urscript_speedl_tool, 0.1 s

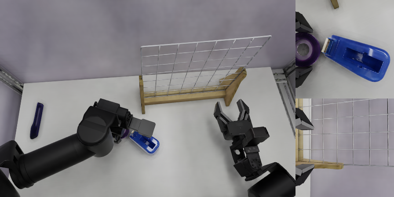R 280 677 253, -12 9 99, 99 0 12, 70. L -101 786 185, 0 100 -1, -31 -1 -95, 69. Camera 816, 0 93 37, 100 0 0

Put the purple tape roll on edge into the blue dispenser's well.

speedl(in_tool([0.000, 0.000, 0.000, 0.00, 0.00, 0.00]), a=5) # right
rq_move(87) # right
speedl(in_tool([-0.004, -0.002, -0.097, 0.00, 0.00, 0.00]), a=5) # left
rq_move(189) # left
